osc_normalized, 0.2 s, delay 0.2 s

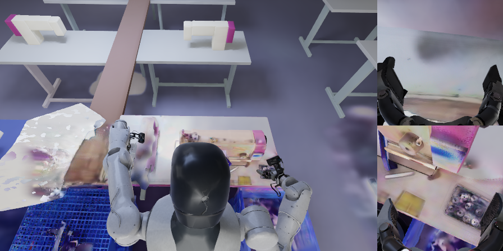R 358 -447 163, 76 31 -57, 38 -92 1, 121. L 546 426 35, 5 1 -100, -99 -10 -5, 112. Camera -92 26 1271, 55 -1 -83, 0 -100 1

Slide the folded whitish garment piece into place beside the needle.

[0.000, 0.000, 0.000, 0.000, 0.000, 0.000, -1.00, -0.003, -0.103, -0.107, -0.002, 0.006, 0.001, -0.88]
